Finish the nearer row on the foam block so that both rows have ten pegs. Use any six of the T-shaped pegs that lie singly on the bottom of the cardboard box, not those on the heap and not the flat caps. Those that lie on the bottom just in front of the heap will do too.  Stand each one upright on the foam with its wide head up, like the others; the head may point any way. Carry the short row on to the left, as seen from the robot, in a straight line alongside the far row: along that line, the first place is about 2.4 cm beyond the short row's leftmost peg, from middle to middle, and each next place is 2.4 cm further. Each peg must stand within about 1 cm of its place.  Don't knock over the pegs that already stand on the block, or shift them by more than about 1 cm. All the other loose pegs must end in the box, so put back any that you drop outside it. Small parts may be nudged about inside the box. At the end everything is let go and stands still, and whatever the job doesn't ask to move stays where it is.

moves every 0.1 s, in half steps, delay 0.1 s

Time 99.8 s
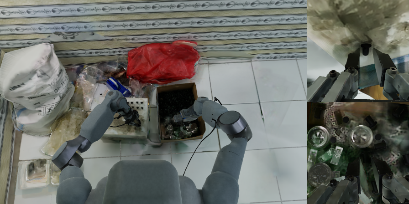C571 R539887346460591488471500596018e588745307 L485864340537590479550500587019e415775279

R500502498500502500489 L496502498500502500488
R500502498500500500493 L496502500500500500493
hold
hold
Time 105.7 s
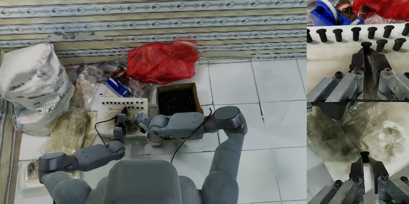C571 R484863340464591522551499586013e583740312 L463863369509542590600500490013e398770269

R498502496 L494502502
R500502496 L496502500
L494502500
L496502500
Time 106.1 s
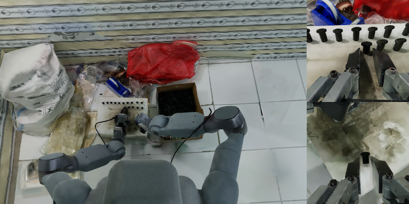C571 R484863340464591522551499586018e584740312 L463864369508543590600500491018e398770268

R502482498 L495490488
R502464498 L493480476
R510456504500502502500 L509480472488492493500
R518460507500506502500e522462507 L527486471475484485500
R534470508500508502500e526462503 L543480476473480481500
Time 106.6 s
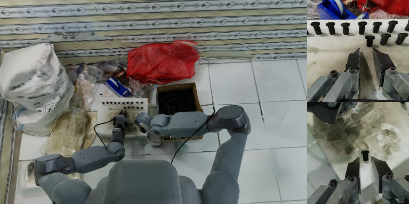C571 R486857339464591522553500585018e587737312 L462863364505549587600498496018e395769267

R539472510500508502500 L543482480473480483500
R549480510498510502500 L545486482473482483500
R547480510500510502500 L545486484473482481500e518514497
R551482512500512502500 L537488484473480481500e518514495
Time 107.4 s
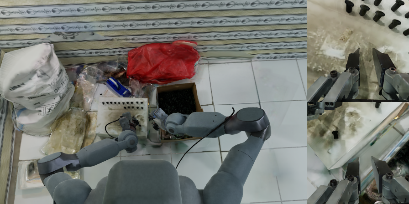C571 R505851343466590526565503576018e602729306 L474861353499581558593480529018e400771268

R555500511498514500500e529486483 L522482493471482483500
R553508510498514500500 L518484495471482483500
R551514510500514500500 L514486497473480483500
R548528508500514500500 L510490498473480485500e520510509
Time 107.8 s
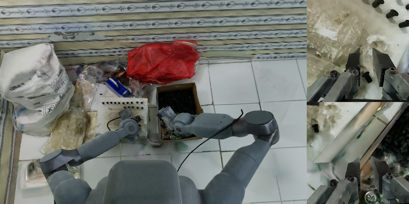C571 R515852345468590529572504569018e607727302 L478859350503592539586478546018e402772271

R547540510500514498500 L508492498471482485500
R544550506500514498500 L508494498471480483500
R542554506500514498500 L502494500471480485500
R540558504500514496500 L502496496471482485500
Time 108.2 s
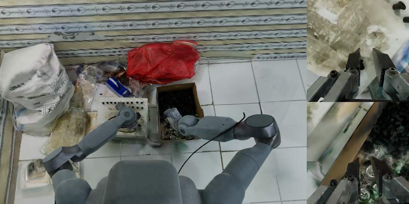C571 R524859346471590532578503562018e609730299 L481858347510598519576480561018e406773273

R536560506500514496500e495542484 L502498498471480485500
R530558505502512498500e493544482 L500502496471480485500
R526552505502512498500 L500502496473484487500e503486528
R518534505502508498500 L496502500482488491500e493480526
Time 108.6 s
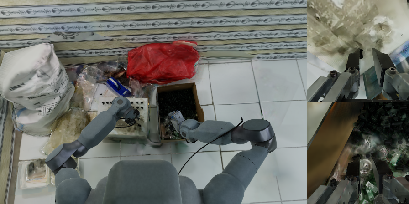C571 R530871347475591534584502555018e608737297 L482858345521598500566486574018e409773276

R512526505502506498500 L490502500486490495500
R514524507502506498500 L494504494484490493500
R512524503500506500500 L496502494486490493500
R510520504 L500500498488492495500
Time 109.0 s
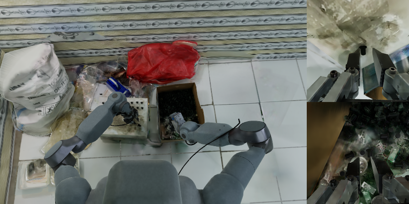C571 R533876347478591536586501551018e606741296 L482858343527596490560492580018e408771279

R506512504 L500500498492496496500e497490514
R504510504502504498500 L500500500492494496500e497490512
R506512504 L496502498488492497500
R504514502 L496502494486490493500
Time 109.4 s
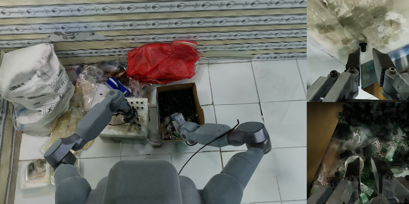C571 R534879347479591537587500549018e605743296 L482858342531594484556495583018e409770281

R508514504500504500500 L500500496486490493500
R504510504e500512490 L496500496490492496500
R502504502e502510492
hold
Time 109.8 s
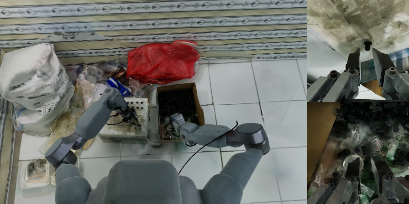C571 R534881347480591537588500548018e605745295 L482858341536591478551500586018e410770282

R504500504
hold
hold
hold
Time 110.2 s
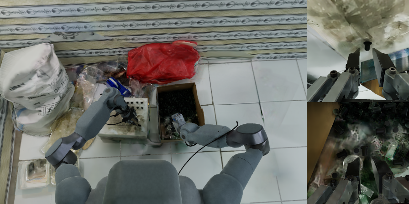C571 R535881348480591537588500548018e605745295 L482858341536591478551500586018e410771282

hold
R498514506 L510514500
R495528512 L520528497
R493528512 L520530493
R497522512 L510526492
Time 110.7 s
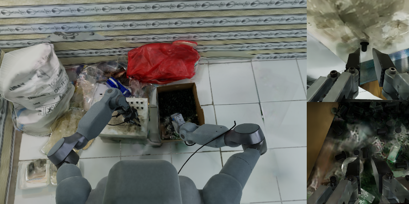C571 R534885349480591537588500548018e603747295 L484861341537591478551500586018e412771282

R498514508 L504518496
R498508506 L502512496e514512491
R498504502500500500489 L502506498500502498489e512510491
R498500502500500500489 L502502498500500498489
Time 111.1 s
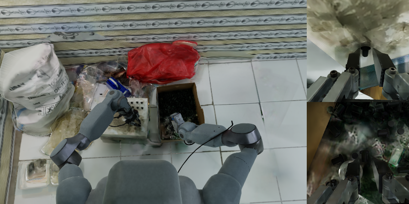C571 R534887350480591537588500548016e600749296 L485864341536591478551500586016e414773281

R498500500500500500493 L498502500500500500493
hold
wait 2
R500482498 L500492500
R502464498 L500484500
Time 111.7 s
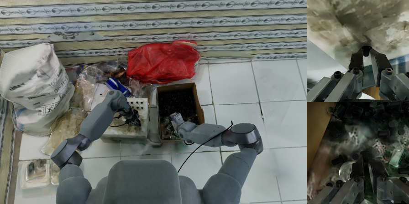C571 R534887350480591537588499548008e601748296 L485864340537590478551500586012e414773281

R496448498 L498482510512508507490
R488444499e529480489 L499486520527514513490
R478442497e527482487 L505488522533520514490
R476440495500502504500 L503492516531520515490
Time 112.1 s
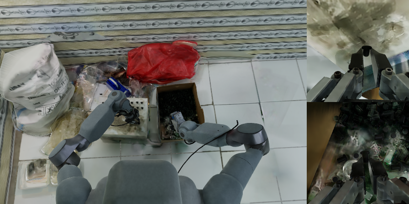C571 R534878350481591537588499547008e605744295 L484862344529595487557494582012e412773280

R472438493 L501494518531520513490
R472436497 L499496518531520513490
R468438498 L495498516531518515490e474486499
R466440496502498504500 L495498514531518515490e474486499
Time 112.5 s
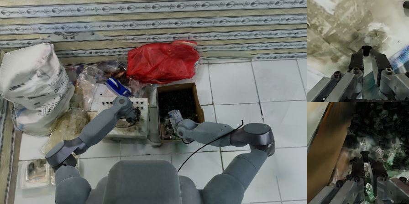C571 R529867349481591537589500546008e609741294 L483861349518598506568483571012e409772279

R464442496 L491496514531520517490
R464446494 L495496512531520515490
R456452494e500502498 L492498508531520515490
R454460492500498504500e496508500 L488500507531518515490
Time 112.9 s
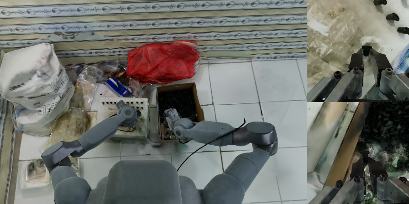C571 R523856348480590538588500547008e610738295 L480861353508596527579477557012e404770278

R447474488 L486500507529518515490
R447484488 L484500507529520515490
R441492487 L480502509529520515490
R441500485500496500500 L478504505529518515490
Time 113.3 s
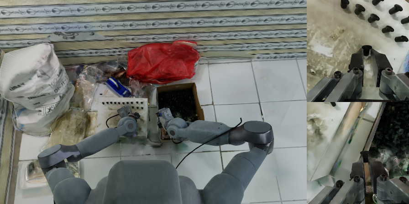C571 R513852346478590538588502547008e607740296 L476860357503588547588475540012e400769275

R441508485 L474504505529518517490
R443512489 L470504505529518517490
R445514489 L466504508529518517490e481498473
R445516491500500498500 L462508508527518517490e481498471
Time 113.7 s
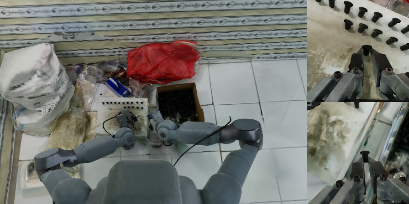C571 R502853343478590538587501549008e599745300 L471859360501575566595479523012e396767271

R447518490e456538504 L458508506527518517490
R454516492e462536500 L458504508525516515490
R474512493 L470506501514510509490
R478508497 L476502503512510509490
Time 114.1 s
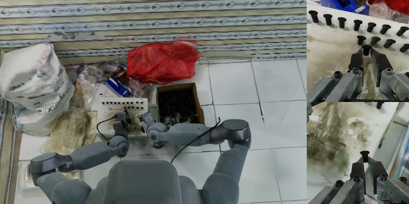C571 R492856341478590537587501549008e591751301 L464859362502562579599486508012e393767267

R478510497 L478496507517512511490
R476508495500500498500 L474500505515510511490
R486508499 L480502503510508508490
R488506499 L484498505510508506490
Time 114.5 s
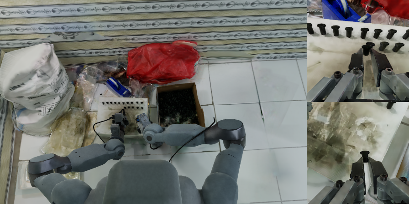C571 R487858341479590538587500549008e586754302 L460858364504553585600492500012e391765266

R490506498 L484498505512508507490
R488504497 L484498505512508509490
R488504499 L486500503512508509490
R492504498 L488500503510506506490
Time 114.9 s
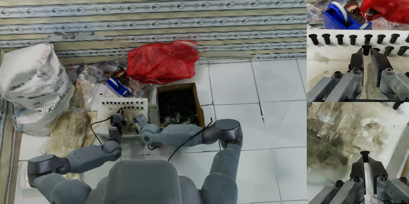C571 R485859340479590537587500549008e584755302 L458856366507545589600497494012e390765266

R496502500 L490504500
L496502498
L498502500
hold
